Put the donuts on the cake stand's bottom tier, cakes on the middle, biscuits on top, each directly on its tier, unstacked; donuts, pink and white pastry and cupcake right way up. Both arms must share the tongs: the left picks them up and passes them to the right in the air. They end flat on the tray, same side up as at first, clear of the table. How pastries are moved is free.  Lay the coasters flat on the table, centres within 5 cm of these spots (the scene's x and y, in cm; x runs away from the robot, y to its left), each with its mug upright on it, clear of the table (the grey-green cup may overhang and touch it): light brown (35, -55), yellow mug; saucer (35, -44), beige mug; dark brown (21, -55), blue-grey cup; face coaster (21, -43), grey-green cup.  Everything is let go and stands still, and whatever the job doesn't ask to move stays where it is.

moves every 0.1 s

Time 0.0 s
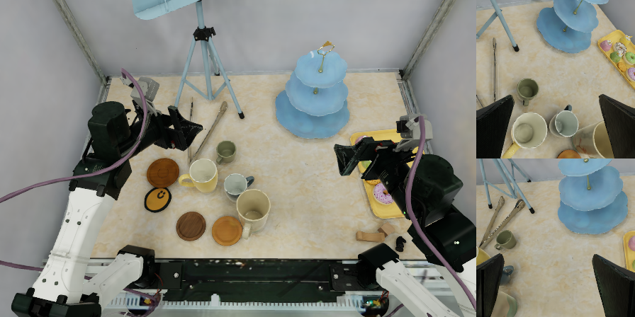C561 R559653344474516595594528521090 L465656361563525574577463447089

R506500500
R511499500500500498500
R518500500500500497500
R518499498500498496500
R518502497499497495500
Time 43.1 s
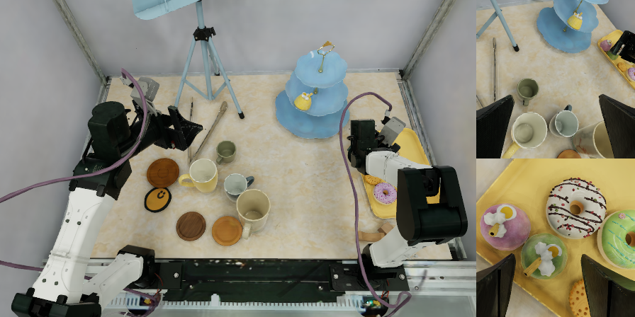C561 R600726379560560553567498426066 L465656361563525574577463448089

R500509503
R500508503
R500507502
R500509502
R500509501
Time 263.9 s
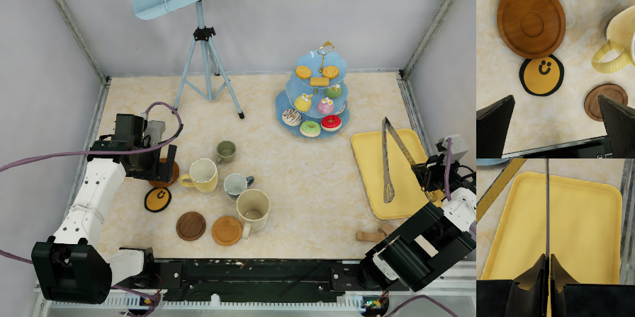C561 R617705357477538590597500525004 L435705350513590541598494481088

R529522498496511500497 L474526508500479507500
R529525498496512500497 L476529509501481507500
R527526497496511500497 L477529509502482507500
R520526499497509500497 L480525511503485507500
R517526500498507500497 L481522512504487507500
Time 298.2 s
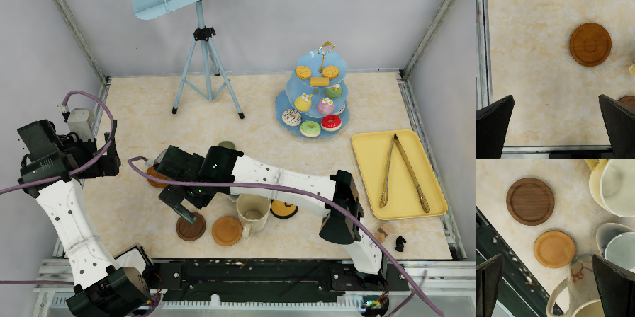C561 R465697328463589525555499584089 L406677347503571570600496500089

R468513502501498502500 L481480506513500503500
R470513502500498501500 L481480505513500503500
R468511503501498502500 L479479505513499504500
R473513502500497501500 L480479506512499504500
R481514500 L485479508511501504500
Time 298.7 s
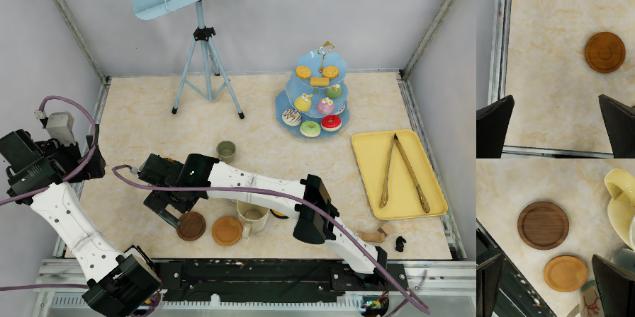C561 R454706328463590523553500585089 L398676345497567574600496508089

R484510500500498499500 L487478508511501504500
R485507501 L488476508511501505500
R486507501501498500500 L489473509510501506500
R491510501 L491470509510502506500
R491510501 L493466510510503506500
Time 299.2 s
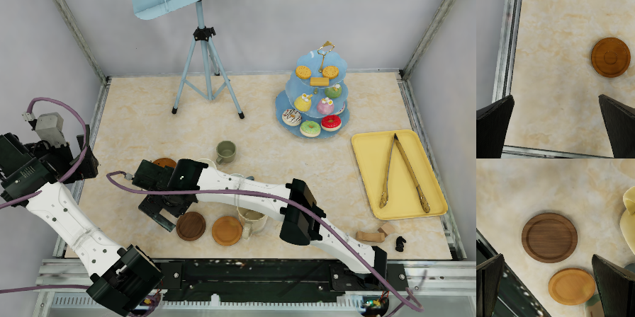C561 R450712327465591521552501586089 L394674344494564576599495512089

R492511502 L496465509509503506500
R491511502502498502500 L499467508508504505500
R492508503502498502500 L502473506507504504500
R494509503502498502500 L503478505506504504500
R494508503503498502500 L504481504506504504500
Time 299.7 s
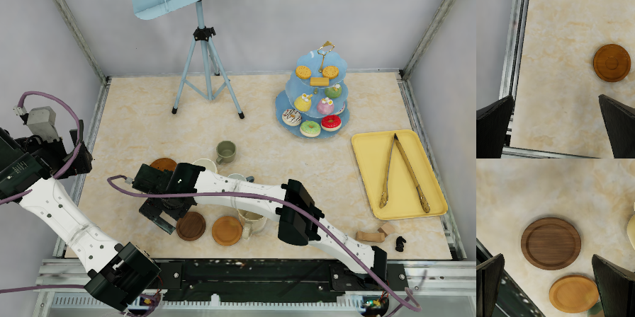C561 R449717327466592520551501586089 L392670345493563577599496512089

R495507503503499502500 L503482505506504504500
R495502504503499503500 L503481505506504504500
R493498504503499504500 L502481505506503504500
R493497504503499504500 L502481505506503504500
R494496504503499504500 L502481506506503504500
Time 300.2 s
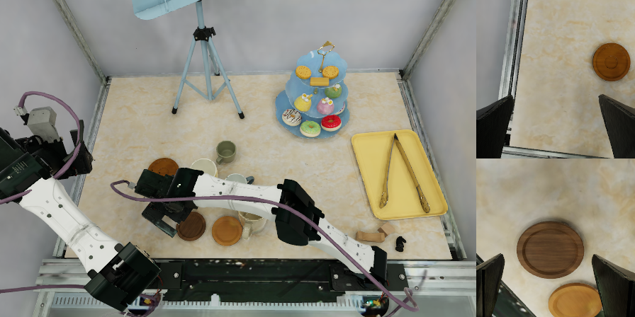C561 R449723327467592520551500586089 L393670345493563577599496512089

R494497504503499504500 L502481506506503504500
R495497504503499504500 L502481506506503504500
R495493504503499504500 L502481506506503504500
R494488505503499505500 L502482506506503504500
R493485505503499505500 L502484505506503503500
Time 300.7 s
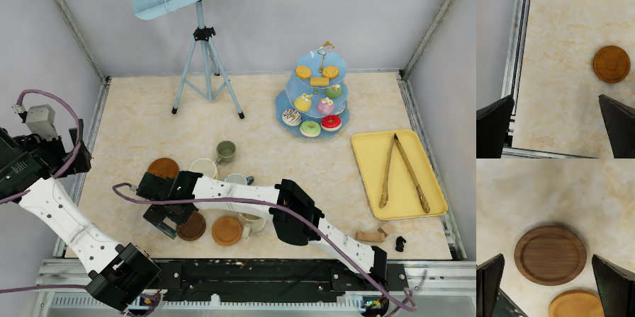C561 R449726326467592519551500586089 L392668345493562578599497511089

R494484505503499505500 L502489504504503502500
R495484505503499504500 L502492503504502502500
R495484505503499504500 L501492503503502502500
R496484505503499504500 L501493503503502502500
R496484505503499504500 L501493503503502502500
R496485505503499504500 L501493502503502502500
R496485505503499504500 L500494502503502502500
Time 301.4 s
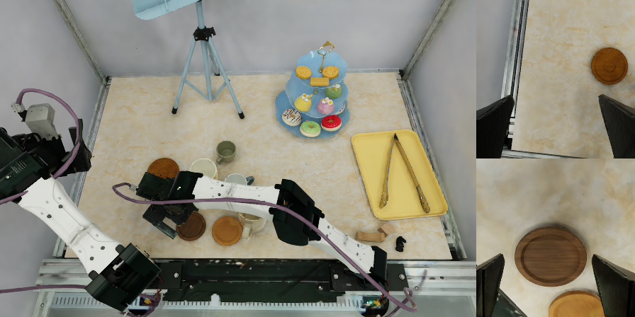C561 R449726327467592520551500586089 L393667346494561579599497510089

R495484505503499504500 L500494502503501502500
R496485504503499504500 L500494502503501502500
R496485504503499504500 L500494502502501502500
R496485504503499504500 L500494502502501502500
R496484504503499504500 L500494502502501502500
R496484504503499504500 L500494502502501502500
R496485504503499503500 L500494502502501502500
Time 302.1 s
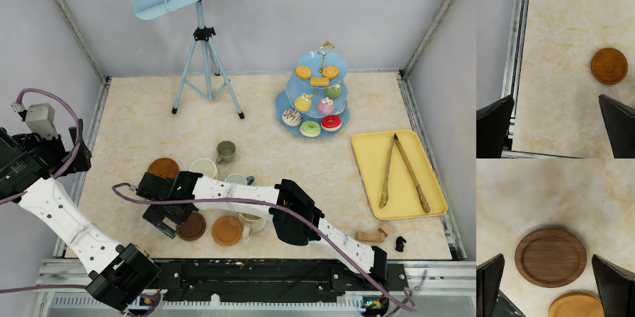C561 R449726327466592520551500586089 L393666346494560579599497510089

R497485504503499503500 L500495502502501502500
R497484504503499503500 L500496502
R497484504502500503500 L500497502
R497484504502500503500 L500497501
R497485504502500503500 L500497501
R497484504502500504500 L500497501
R496484503502500504500 L500497502
R497485504502500503500 L500497502
R495489504502500503500 L500497502
R494493505502500503500 L500497501
R493499505502500503500 L500497501
R492505506502500503500 L500497501
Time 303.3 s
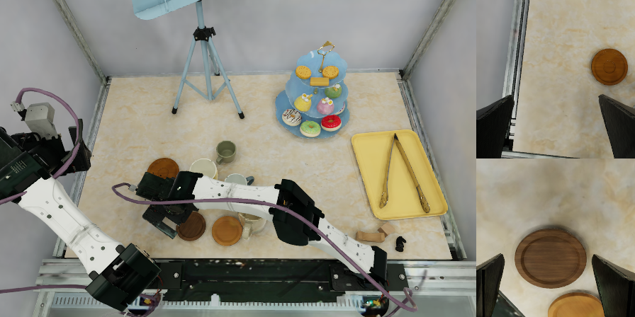C561 R448726327466592520550500586089 L393666346494560580600497509089

R492505506502500503500 L500497501
R494511505 L500497501
R496514505 L499497501
R497514504 L500497501
R498514504 L500497501
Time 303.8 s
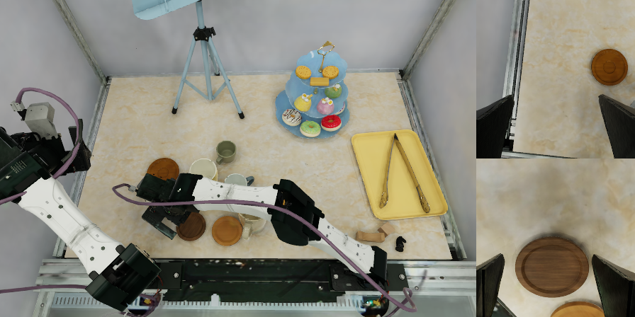C561 R447728327464591520550501586089 L393666346494560580600498509089

R497513505 L500498501
R498513504 L499498501
R498512504 L499498501
R498515504 L500498501
R499514504
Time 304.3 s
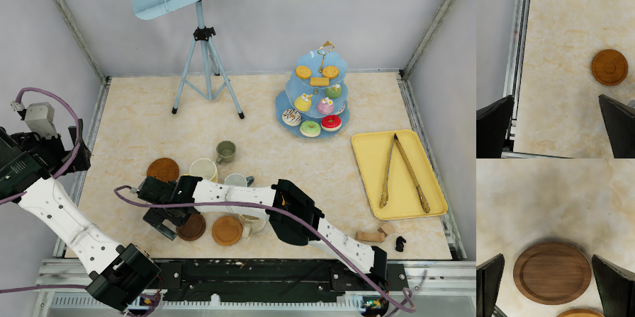C561 R447731327464591521550501586089 L393666346494560580600498509089

R498511505
R498509505
R499508504
R500508504
R500508504
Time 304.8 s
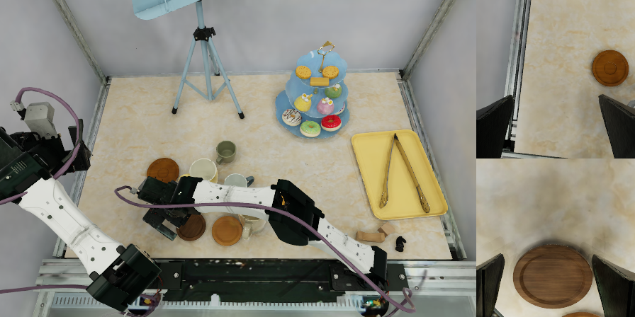C561 R446732327463591521550501586089 L393665346494559580600498509089

R500508504
R500507504
R500507504
R500507504
R500507504
R500507504
R500507504
R500507504
R501507504
R501504503
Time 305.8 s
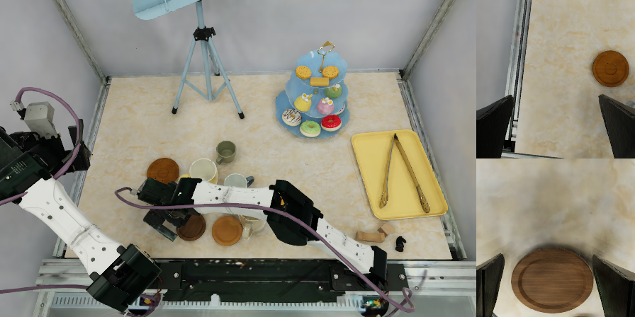C561 R446733327463591521550500587089 L393665346493559581600499509089

R501501503
R500500504
R501500504
R501500503
R501500504
R501500504
R501501503
R501500504
R501500504
R501500503
R502500503
R504501502
R507500500
R509499499
R511499497
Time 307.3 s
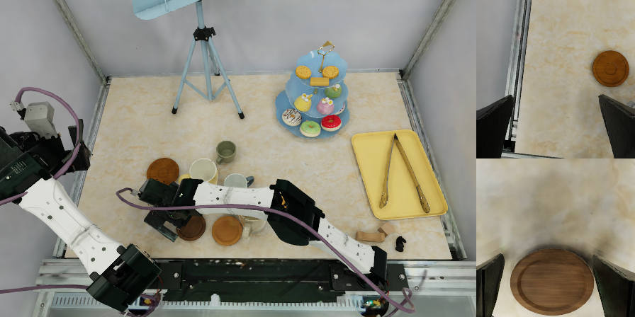C561 R446734327462590521549501587089 L393665346493559581600499509089

R514499496
R515499495
R518499494500501496500
R519499493499501496500
R519500492499501496500
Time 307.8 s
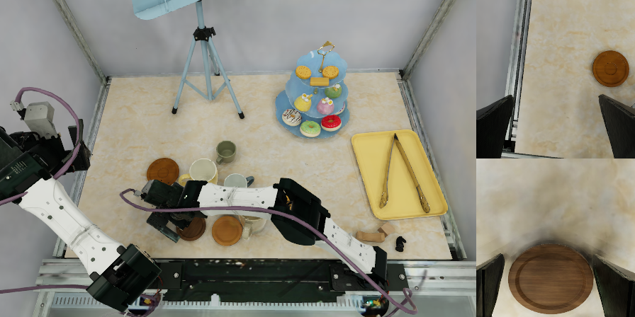C561 R448734327460589522549501587089 L393665346493559581600499509089

R517499493499501496500
R514499494499501496500
R512499495499501496500
R512499494499501495500
R512499494499501495500
R512499494499501495500
R512499495499501495500
R512499494499501495500
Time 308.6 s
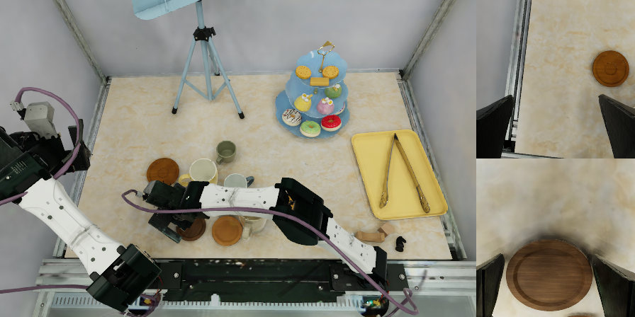C561 R449734326460589522549500587089 L393665346493559581600499509089

R511499495499501496460
R511499495498501496460
R510499495498501497460
R510499495498501497460
R510499495498501497460
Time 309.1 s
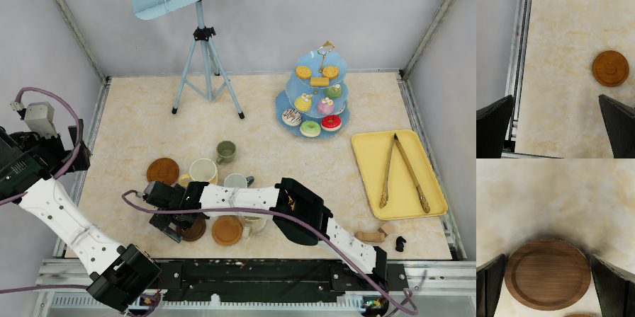C561 R449734326460589523549500587085 L393665346493559581600499509089

R510499495498501497490
R510499495498501497490
R509499495498501497490
R506499496499501497490
R504499497
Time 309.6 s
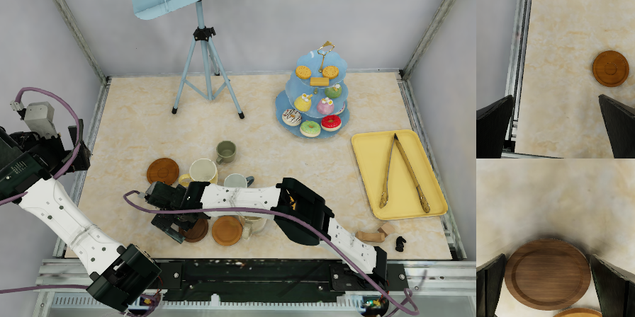C561 R451734326462590522550500587085 L393665346493559581600499509089

R502498498
R501498498
R501498498
R501498498
R501498499
R501498499
R501498499
R500498499
R500498499
hold
R500498499
R499498499
R499488499
R499479500
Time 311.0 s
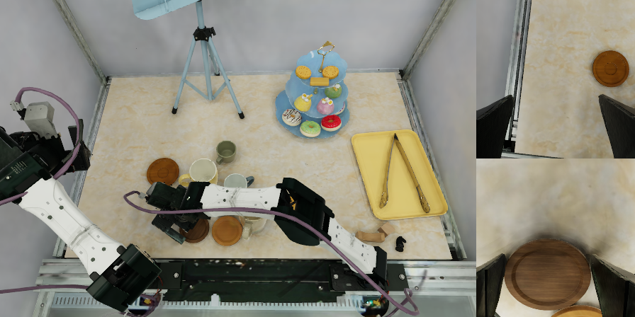C561 R453734325465591521550499587085 L393665346493559581600499509089

R498468500
R493458502501500503490
R489448505502501506490
R488444506502501508490
R492441507503502509490
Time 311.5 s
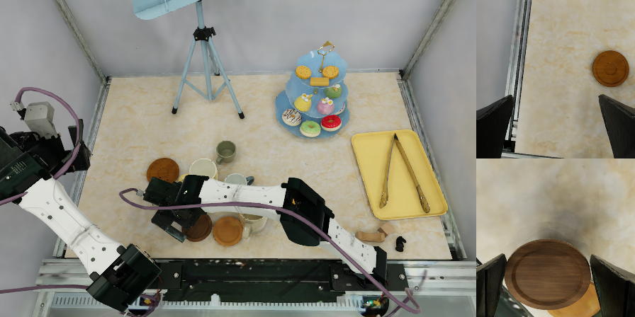C561 R455726324470593520549498587085 L393665346493559581600499509089

R495438507504502510490
R498433509504502511490
R498429511505503513490
R499426513506504514490
R502427514506504514490
